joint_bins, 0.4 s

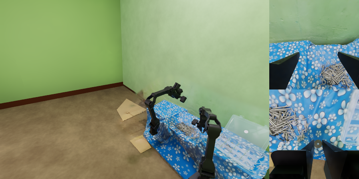R joints 42 106 88 -60 9 31, 309 -37 117, 25 2 -97, 17 -99 2, 17. L joints 1 70 74 -43 0 0, 354 285 294, 78 1 -62, 1 -100 0, 86. Camera -707 -548 917, 47 80 -37, 86 -51 0

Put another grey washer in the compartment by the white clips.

70 117 131 136 122 87 46 128 128 128 128 128 128 255
